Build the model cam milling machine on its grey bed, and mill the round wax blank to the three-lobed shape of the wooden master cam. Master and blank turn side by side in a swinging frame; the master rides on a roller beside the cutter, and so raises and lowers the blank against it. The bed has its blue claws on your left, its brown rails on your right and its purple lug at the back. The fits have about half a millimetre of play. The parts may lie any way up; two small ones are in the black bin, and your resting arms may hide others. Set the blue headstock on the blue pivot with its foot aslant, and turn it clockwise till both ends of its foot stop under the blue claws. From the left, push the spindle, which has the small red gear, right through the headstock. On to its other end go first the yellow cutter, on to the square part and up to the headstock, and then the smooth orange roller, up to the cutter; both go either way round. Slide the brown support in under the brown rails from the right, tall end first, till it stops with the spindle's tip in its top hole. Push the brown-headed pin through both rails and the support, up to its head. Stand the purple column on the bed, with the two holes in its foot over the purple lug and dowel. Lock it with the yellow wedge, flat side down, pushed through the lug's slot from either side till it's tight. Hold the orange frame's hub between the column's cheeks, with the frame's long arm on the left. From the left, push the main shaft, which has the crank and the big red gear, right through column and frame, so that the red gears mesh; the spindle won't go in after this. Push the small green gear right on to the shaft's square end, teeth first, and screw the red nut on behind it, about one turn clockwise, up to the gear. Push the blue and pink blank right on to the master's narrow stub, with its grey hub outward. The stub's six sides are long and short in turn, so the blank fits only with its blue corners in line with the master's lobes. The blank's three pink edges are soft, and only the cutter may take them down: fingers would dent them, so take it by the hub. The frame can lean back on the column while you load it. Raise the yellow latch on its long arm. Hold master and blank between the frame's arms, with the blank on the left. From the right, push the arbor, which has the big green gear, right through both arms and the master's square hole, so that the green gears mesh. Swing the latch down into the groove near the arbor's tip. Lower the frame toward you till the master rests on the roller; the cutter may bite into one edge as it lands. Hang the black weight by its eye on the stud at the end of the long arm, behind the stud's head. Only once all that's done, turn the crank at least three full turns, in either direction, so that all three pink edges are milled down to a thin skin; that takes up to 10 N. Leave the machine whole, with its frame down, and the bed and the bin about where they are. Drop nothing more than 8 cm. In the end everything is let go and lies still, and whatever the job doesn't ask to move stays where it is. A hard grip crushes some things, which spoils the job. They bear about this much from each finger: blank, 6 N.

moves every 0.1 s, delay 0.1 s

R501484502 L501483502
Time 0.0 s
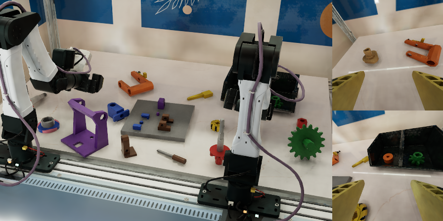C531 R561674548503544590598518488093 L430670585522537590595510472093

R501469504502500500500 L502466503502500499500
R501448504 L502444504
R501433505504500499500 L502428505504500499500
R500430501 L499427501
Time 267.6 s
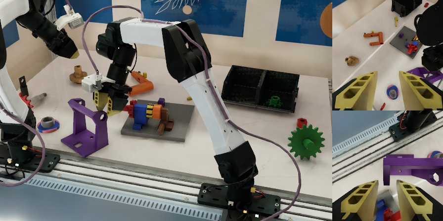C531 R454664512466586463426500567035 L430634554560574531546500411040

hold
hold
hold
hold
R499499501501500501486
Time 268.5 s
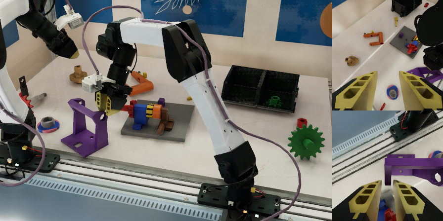C531 R454664512467586462426501567022 L430634554560574531546500411040

R499500501
R499500501
hold
R498502500
R496503498
R496502498
R496500498
R496499499
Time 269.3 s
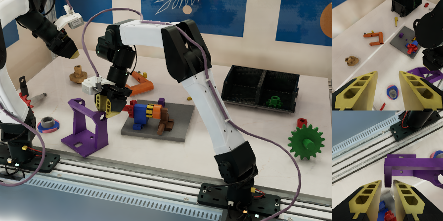C531 R453666512467586462426501567022 L430634554560574531546500411040

R497499499
R498498499
R498499498
R498498498
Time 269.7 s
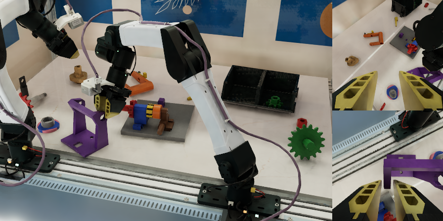C531 R453666512467586462425500567022 L430634554560574531546500411040

R497498499
R497497499
R498498499
R497499498
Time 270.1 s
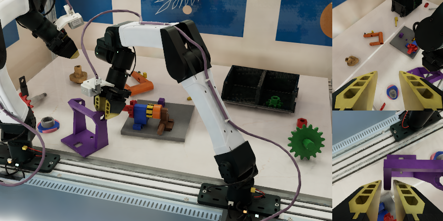C531 R453667511467586462425500567022 L430634554560574531546500411040

R497501497
R496502497
R495502497
R494502497
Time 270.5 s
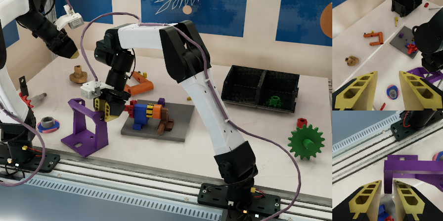C531 R453669511467586462425501566022 L430634554560574531546500411040

R494502498
R494502497
R494502498
R495503498
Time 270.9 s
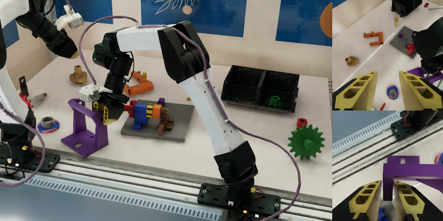C531 R452671509467586462425501566022 L430634554560574531546500411040

R494502498
R494502498
R494501498
R495501498
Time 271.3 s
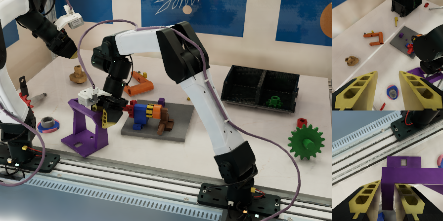C531 R451673509467586462425501566022 L430634554560574531546500411040

R496500498
R496499499
R496498499
R496496500
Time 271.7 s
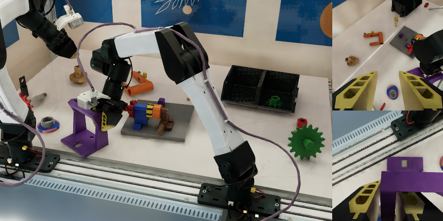C531 R450675508467587462425501566022 L430634554560574531546500411040

R497496500
R498495500
R498496500
R498495500
R498496499
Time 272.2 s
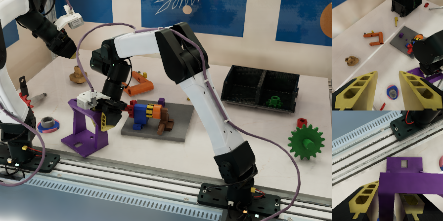C531 R450675508467587462426501567022 L430634554560574531546500411040

R498496499
R499496500
R499495500
R500495501
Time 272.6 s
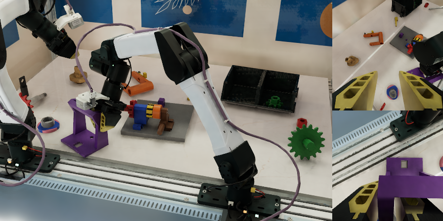C531 R450675508467587462426501567022 L430634554560574531546500411040

R500495501
R500495501
R500495501
R500495501
R500497501
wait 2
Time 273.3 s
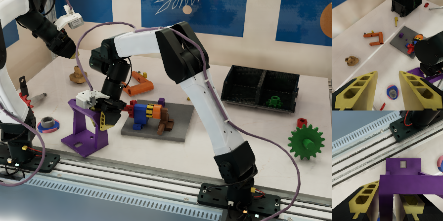C531 R449674508466586463426500567022 L430634554560574531546500411040

hold
R501500501500500500478
R501501501500499499478
R502501500500499499489
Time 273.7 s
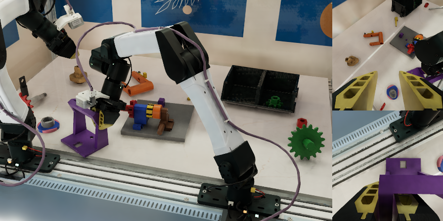C531 R449674508466586463426500567012 L430634554560574531546500411040

R502501501500499499489
R501489500500500499489
R501477500
R501471500
R499470501
R499479501
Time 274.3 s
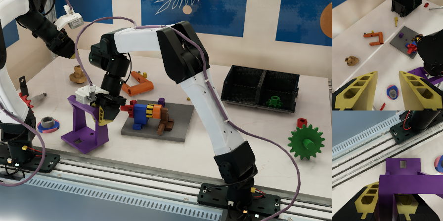C531 R450669508467586462426501567012 L430634554560574531546500411040

R501487500
R500491500
R499493501
R498493502
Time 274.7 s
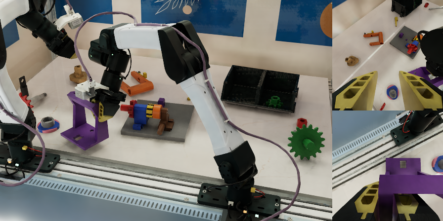C531 R450667507468586462426502567012 L430634554560574531546500411040

R498493502
R498494502
R499497501
R499498501
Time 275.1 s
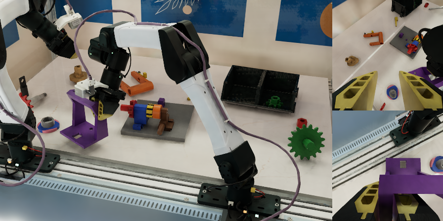C531 R450666508467587462426501567012 L430634554560574531546500411040

hold
hold
hold
hold
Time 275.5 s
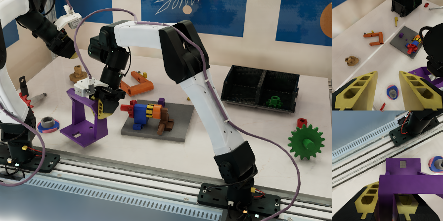C531 R450665508467587463426500567012 L430634554560574531546500411040

hold
L500499500
L499499501
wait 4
R502498515505501502490
R505496530511502504490
R506495540514502505490
R507489549518502506490
R510483556521503507490
R510479558522503507490
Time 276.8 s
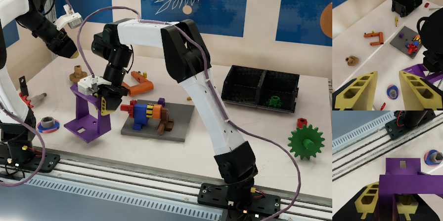C531 R451665515466589471427495568012 L430634554560574531546500411040

R512476556522503506490
R513471556523503506490
R514470555524503505490
R510474544520502505490
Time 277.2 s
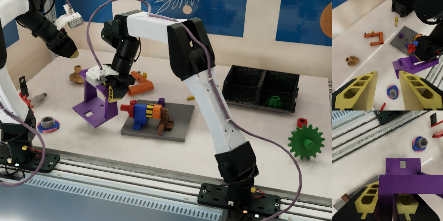C531 R456661530463592487431482570012 L430634554560574531546500411040

R512472544520504504490
R514468547521506504490
R518464552522508504490
R519464552520515503490
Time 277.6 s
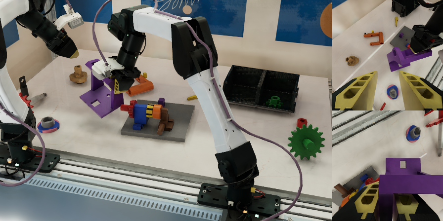C531 R460659539463593497434476571012 L430634554560574531546500411040

R519466549518521503490
R516478537512525501490
R514488528507528500490
R511492523505529501490
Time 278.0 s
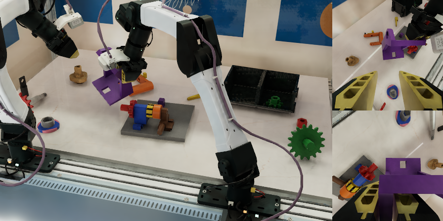C531 R465655546466594509447473580012 L430634554560574531546500411040

R510493520505529501490
R507493518505529502490
R504490518506529502490
R503488519507530503490
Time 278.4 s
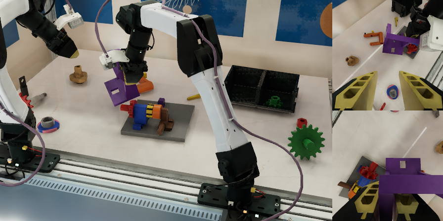C531 R467658547472595511465479591012 L430634554560574531546500411040

R502488518507530503490
R503489517507530503490
R504489517507530503490
R505490518508530503490
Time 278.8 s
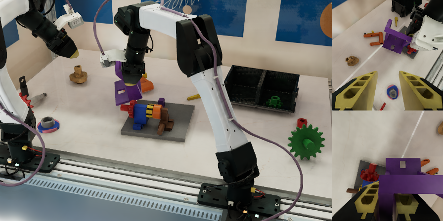C531 R468659547477596515493482598012 L430634554560574531546500411040

R506489519508530503490
R506489519509530503490
R506489519510531503490
R507489518510531503490
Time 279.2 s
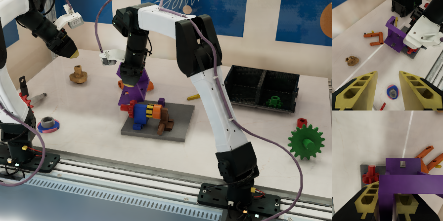C531 R469660548481596518518485597012 L430634554560574531546500411040

R507489518510531503490
R508488519511531504490
R508488520512531504490
R509487519512531504490
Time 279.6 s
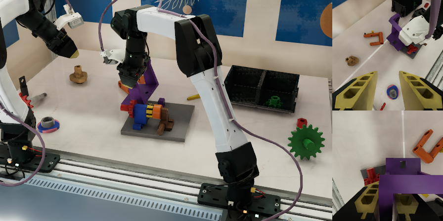C531 R471661548485597522543487589012 L430634554560574531546500411040

R509487520513531503490
R509487520513531503490
R509488519513531503490
R510488519513531504490
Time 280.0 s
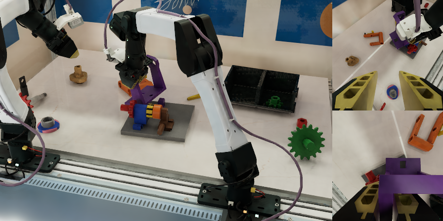C531 R471662548489596525562487577012 L430634554560574531546500411040

R511488518514531503490
R512487519515531503490
R512486519515531503490
R512486519515531504490
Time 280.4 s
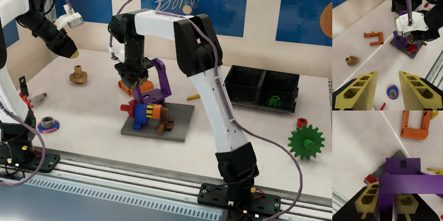C531 R472663549494596529580488558012 L430634554560574531546500411040

R513487519516532504490
R514488518516532504490
R514488518516531503490
R514487518517531504490
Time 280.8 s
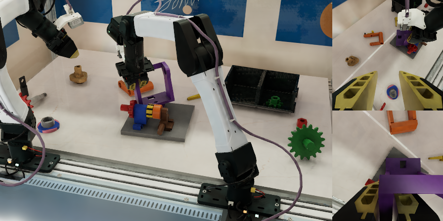C531 R474663550498594533593490535012 L430634554560574531546500411040

R516489516516531503490
R517490515516530503490
R517491514515529503490
R516490513514527502490
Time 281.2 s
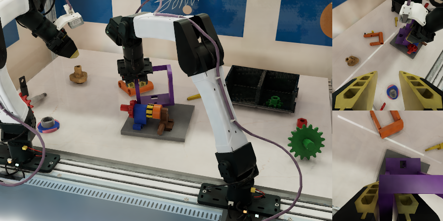C531 R475662551502592539599494510012 L430634554560574531546500411040

R514489511513525502490
R513493510512521502490
R511497509510517501490
R510498508509513500490
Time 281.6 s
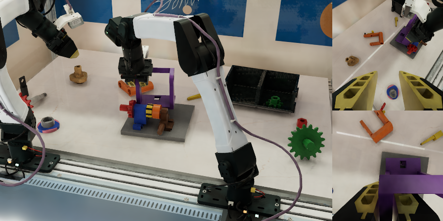C531 R476662552505591542600498491012 L430634554560574531546500411040

R509499508508510499490
R509499508508507498490
R509499507507506497490
R509499507507505497490
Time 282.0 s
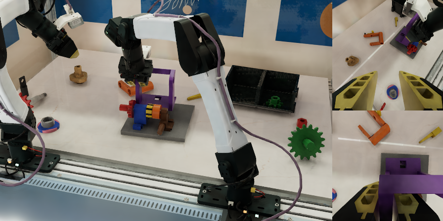C531 R476661552506590544599501485012 L430634554560574531546500411040

R509499507506504496490
R509499507506504496490
R509499506505503496490
R508498506504502497490
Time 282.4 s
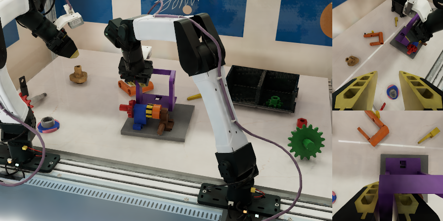C531 R477662553508588547598500482012 L430634554560574531546500411040

R505497504502501498490
R504496503
R502496502
R502496502
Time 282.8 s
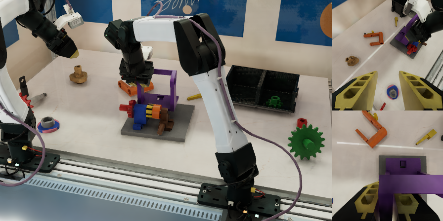C531 R478662553510588547598499481012 L430634554560574531546500411040

R501496502
R500496501
R500497501
R500497501
R500497501
R500497501
R500497501
R500497501
R500497501
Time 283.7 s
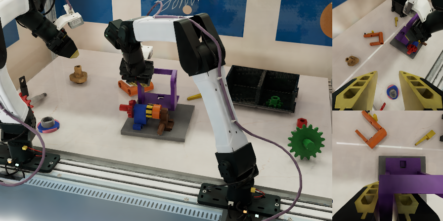C531 R478662553510587548598499481012 L430634554560574531546500411040

hold
hold
hold
hold
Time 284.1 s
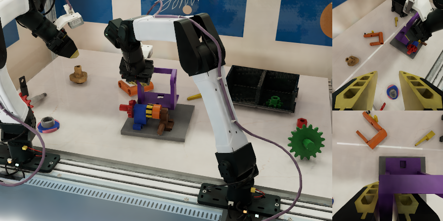C531 R478661553510587548598499481012 L430634554560574531546500411040

R501501501501501500490
R502502502
R502502502
R501503501
R501503501
R501504501
R501504501
R501504501
R501504501
R501504501
R501504501
R501503501
R501502501
hold
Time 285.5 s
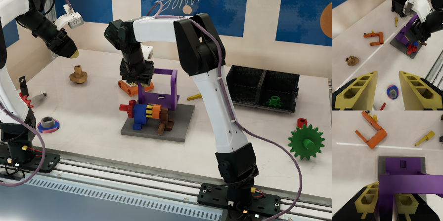C531 R478662554510587548598499481012 L430634554560574531546500411040

hold
hold
hold
hold
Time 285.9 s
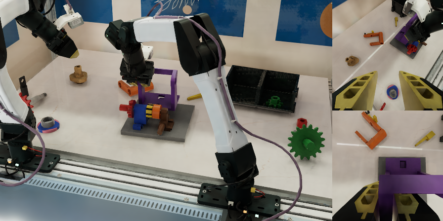C531 R478662554510587549598499481012 L430634554560574531546500411040

hold
R501501499
R501502499
R500502500
hold
R499501501
R499502501
R499502501
R500503500
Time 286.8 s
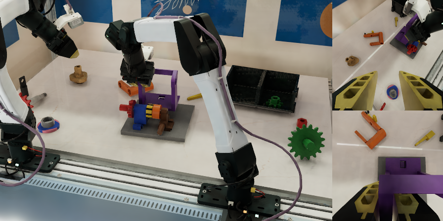C531 R479662554510587549598499481012 L430634554560574531546500411040

R500504500
R500504500
R500502500
R500504501
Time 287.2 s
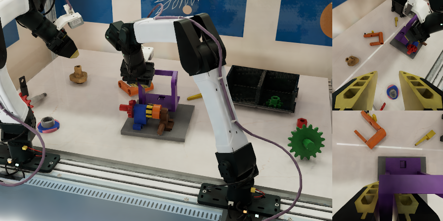C531 R479663554510587549598499481012 L430634554560574531546500411040

R500506500
R500508500
R499509499499500501490
R500510499
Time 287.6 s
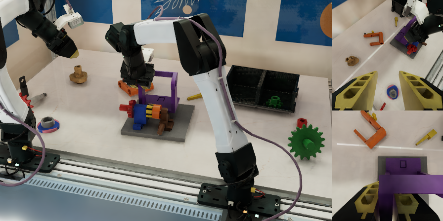C531 R479664554510587549598499481012 L430634554560574531546500411040

R500509498
R500509498497500500490
R500508498
R500507497
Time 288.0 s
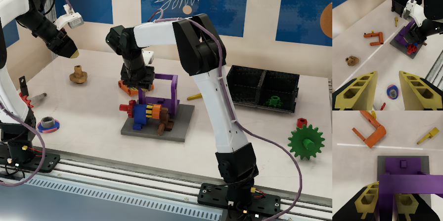C531 R479666554510587549598500480012 L430634554560574531546500411040

R499508497497500500490
R500508497497500500490
R500509497497500500490
R500509497497499500490
R500510497497499500490
R500509497497499500490
R499508497497499500490
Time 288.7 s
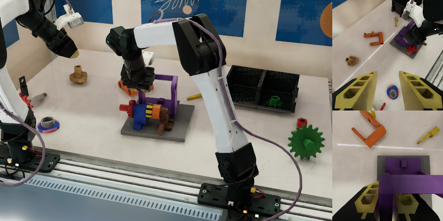C531 R479667554510587549598500480012 L430634554560574531546500411040

R500508497497500500490
R500508497497499500490
R500509497497499500490
R500509497497499500490
R499508497497500500490
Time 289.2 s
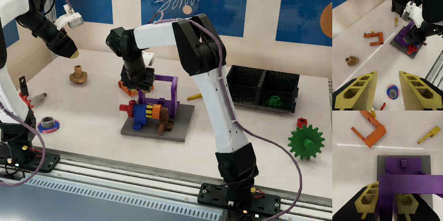C531 R479668554510587549598500480012 L430634554560574531546500411040

R499508497497499500490
R500508497497499500490
R499508497497499500490
R499509497497499500490
R499510497497499500490
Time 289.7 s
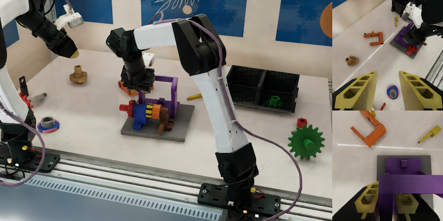C531 R479668554510586549598500480012 L430634554560574531546500411040

R500512497497500500490
R500513497497500500490
R500511498497499500490
R500510498497499499490
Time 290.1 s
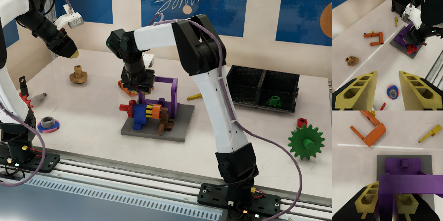C531 R479669554510586549598500480012 L430634554560574531546500411040

R499511496496499499490
R499513495495499499490
R499515494494499499490
R499517493493499499490
R499516493493499499490
R499516493494499499490
R499514495495499499490
R499511496496499499490
R499509498497499499490
R500509498497499499490
R499509498497499499490
R500509497497500499490
R499509497497499499490
R499509497497499499490
R500509498497499499490
R499509498497499499490
R499509498497500499490
R500508498497500499490
R500508498497500499490
R500508498497500499490
R499507498
R499504498
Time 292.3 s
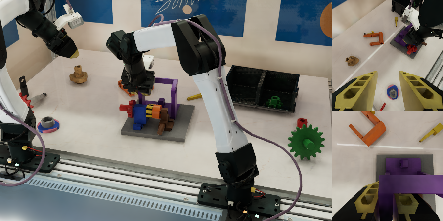C531 R479670554510587549598500480012 L430634554560574531546500411040

R499504498
R499504498
R499504498
R499504498
R499503498
R499504498
R499503498
R499503498
R499503498
R499503498
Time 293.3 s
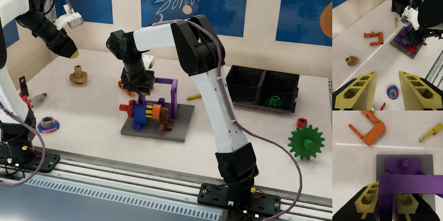C531 R479670554510587548598500480012 L430634554560574531546500411040

R499503498
R500503498
R500502499500500500514
R500500500500500500510
R500500500500500500508
R500495501
R500491502
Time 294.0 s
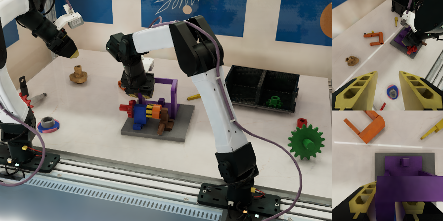C531 R479673553511588546598498480022 L430634554560574531546500411040

R500490503503500501500
R500490503503500501500
R500490503503500501500
R500491503503500501500
R500491503503500501500
R500491502
R500491502
R500492502
R500492502
R500492502
R500492502
R500492502
R500494501
R501496501
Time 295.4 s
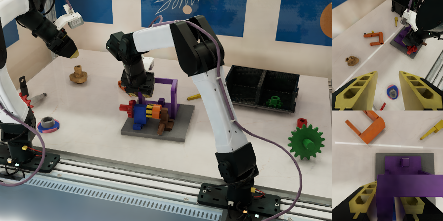C531 R479671553510588547598499480022 L430634554560574531546500411040

hold
hold
hold
hold
